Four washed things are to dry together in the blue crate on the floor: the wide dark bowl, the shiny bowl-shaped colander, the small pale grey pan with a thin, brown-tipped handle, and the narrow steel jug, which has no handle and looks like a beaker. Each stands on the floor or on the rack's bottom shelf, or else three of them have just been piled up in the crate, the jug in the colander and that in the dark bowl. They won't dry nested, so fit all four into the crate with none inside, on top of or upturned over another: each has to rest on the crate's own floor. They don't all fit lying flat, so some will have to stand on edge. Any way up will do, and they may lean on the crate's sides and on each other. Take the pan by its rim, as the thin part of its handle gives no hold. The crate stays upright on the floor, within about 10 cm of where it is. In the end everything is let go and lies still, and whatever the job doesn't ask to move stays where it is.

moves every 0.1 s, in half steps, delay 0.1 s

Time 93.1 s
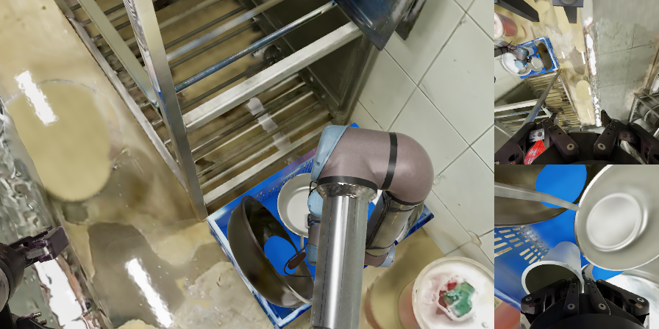C569 R576894345538593497501503600008 L418679290484587547405500468087

R494488499498500498523
R490476500500500500523
R485466501500500500518
R483458502
R481454502
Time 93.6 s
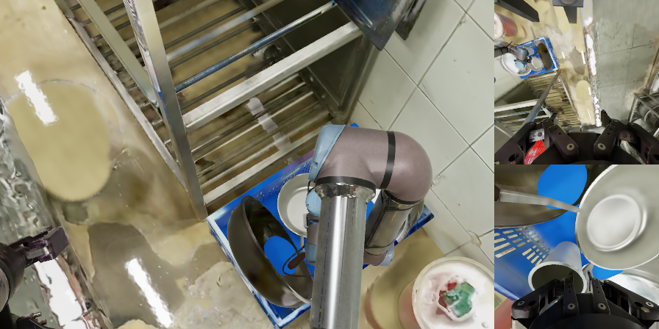C569 R575892344539592496501504600031 L418679290484587547405500468087

R481452502
R481452502
R485460503
R489470502
R493480503
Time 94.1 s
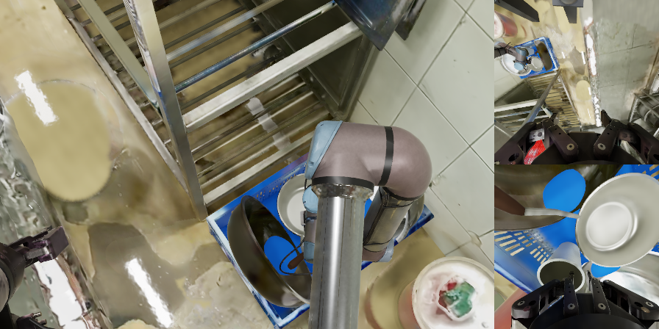C569 R573886345539592496501504600030 L418679290484587547405500468087

R496488501
R498494502
R500496502
hold
hold
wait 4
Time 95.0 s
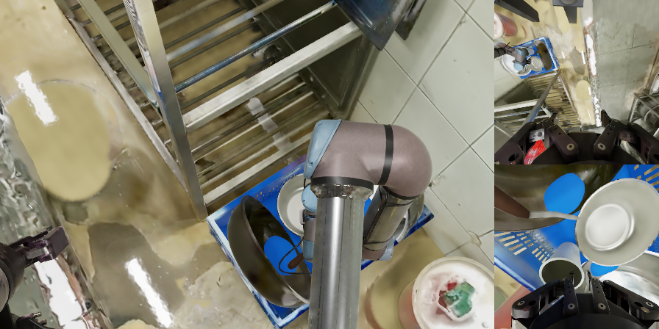C569 R572884345538592496501504600030 L418679290484587547405500468087

R497490505
R492462519
R482416535
R469364549
R457312556
R446270552
R435238537
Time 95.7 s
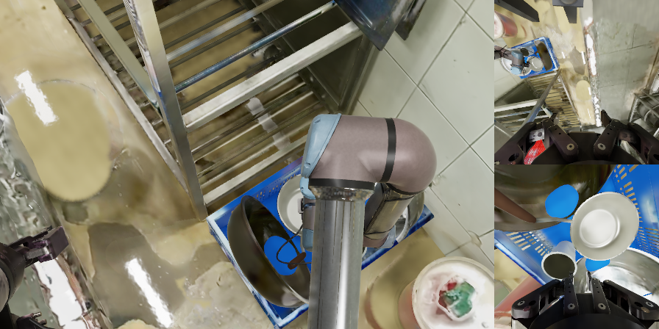C569 R569869351538592496501504600030 L418679290484587547405500468087

R446292521
R442284502
R443284481
R440278465
R443288451
